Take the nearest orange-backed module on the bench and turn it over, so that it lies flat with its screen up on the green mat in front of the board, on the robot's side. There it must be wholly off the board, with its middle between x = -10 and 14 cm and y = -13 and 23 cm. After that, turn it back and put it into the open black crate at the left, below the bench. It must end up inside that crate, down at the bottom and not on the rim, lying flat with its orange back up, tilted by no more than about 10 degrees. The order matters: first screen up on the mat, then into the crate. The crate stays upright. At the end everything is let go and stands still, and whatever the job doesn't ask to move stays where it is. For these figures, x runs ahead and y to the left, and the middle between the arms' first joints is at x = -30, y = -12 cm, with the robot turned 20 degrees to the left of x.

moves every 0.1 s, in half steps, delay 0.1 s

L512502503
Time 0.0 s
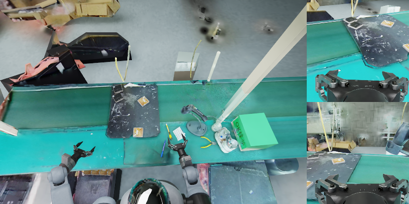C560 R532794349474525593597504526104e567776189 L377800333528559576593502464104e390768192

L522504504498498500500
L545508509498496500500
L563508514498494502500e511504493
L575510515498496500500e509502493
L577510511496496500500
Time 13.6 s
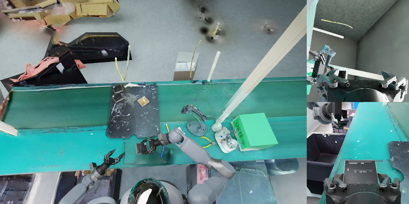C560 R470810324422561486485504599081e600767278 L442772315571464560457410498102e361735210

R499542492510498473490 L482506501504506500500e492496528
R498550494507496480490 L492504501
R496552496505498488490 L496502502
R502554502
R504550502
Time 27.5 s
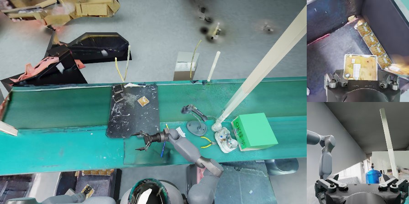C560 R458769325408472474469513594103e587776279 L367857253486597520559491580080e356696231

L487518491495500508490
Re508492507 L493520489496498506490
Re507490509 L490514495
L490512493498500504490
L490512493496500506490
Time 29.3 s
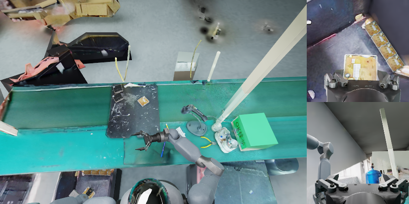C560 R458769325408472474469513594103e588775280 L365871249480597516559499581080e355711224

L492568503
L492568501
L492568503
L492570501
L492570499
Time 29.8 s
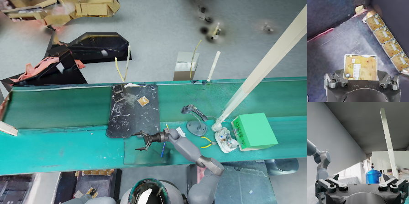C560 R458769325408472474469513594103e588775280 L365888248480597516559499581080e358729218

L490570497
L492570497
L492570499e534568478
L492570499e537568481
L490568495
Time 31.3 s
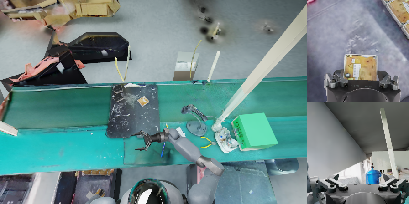C560 R458769325408472474469513594103e588775280 L366940247480597516559498581080e389778218

L488516501
L492506503498500502523
L498500504498500502523
L500496504500500500519
L502496504502502500506
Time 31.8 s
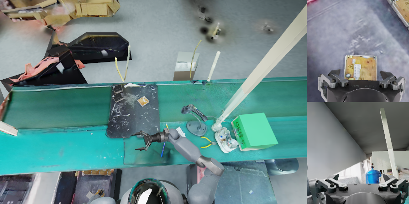C560 R458769325408472474469513594103e588775280 L364943247479597515558500581099e392781220

L500482500
L502470500
L502436502
L510410507
L513394509
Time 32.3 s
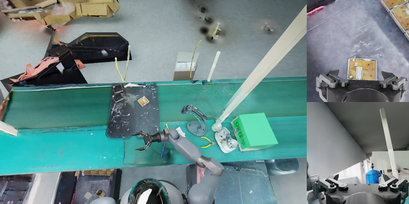C560 R458769325408472474469513594103e588775280 L361933246477596515559501581102e384772215

L525392512502500494500e435406459
L524390508e442404468
L520388507
L516390507
L516390507
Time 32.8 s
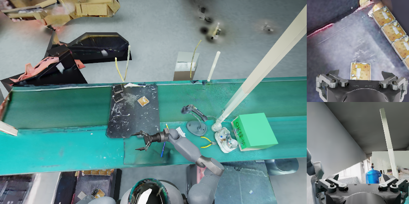C560 R458769325408472474469513594103e588775280 L361905247478596516558500581102e366746209

L516390503
L514388501
L514392501
L514398503e477390569
L516426501
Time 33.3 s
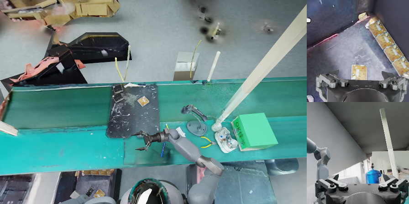C560 R458769325408472474469513594103e588775280 L360877248478596516558500581102e356719218

L514452495
L510480495
L504494494
L504500496
L504500496
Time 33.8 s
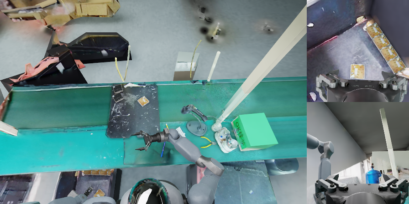C560 R458769325408472474469513594103e588775280 L362868248479596516559499581102e355708226

L502500496
L502500496
hold
hold
hold
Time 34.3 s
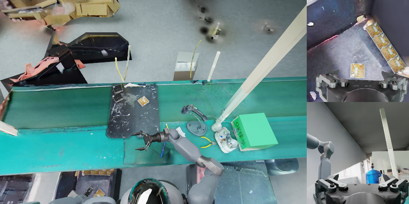C560 R458769325408472474469513594103e588775280 L362868248479596516559499581102e355708226

hold
hold
hold
hold
hold
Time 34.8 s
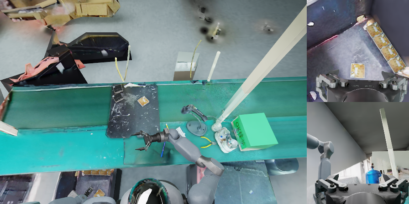C560 R458769325408472474469513594103e588775280 L362868248479596516559499581102e355708226

hold
hold
hold
hold
hold
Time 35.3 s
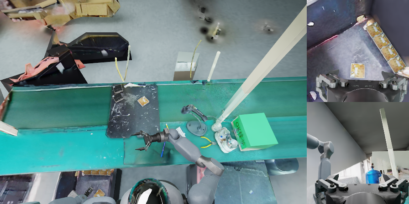C560 R458769325408472474469513594103e588775280 L362868248479596516559499581102e355708226

done
